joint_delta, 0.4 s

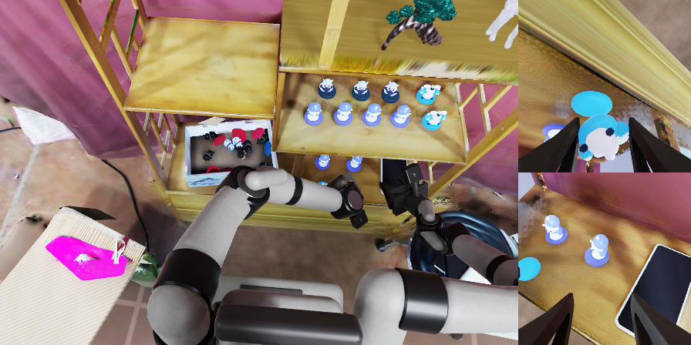R joints -51 79 -87 -99 64 -21 -9, 417 -307 122, 74 41 -53, 49 -87 0, 47. L joints -67 -18 -103 -67 -14 41 -63, 400 -149 50, 28 22 -93, -63 77 -1, 40. Camera -28 40 1135, 41 1 -91, 6 -100 1

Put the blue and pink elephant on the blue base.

R500500500500500500500501 L516492500529490483500495
